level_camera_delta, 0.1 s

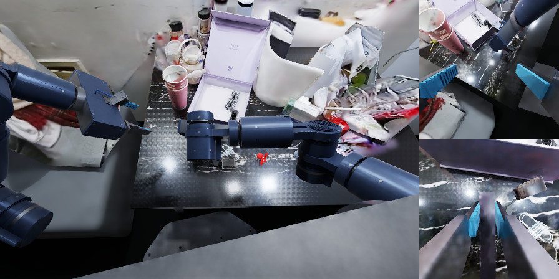R 0 661 379, 5 92 38, 99 0 -14, 19. L -187 457 316, 50 82 28, 50 0 -87, 91. Base. Head -12 62. Camera 705, 1 88 48, 100 -2 0

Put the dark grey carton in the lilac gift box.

R502490500500501500493 L500500500 B500500500 E500500
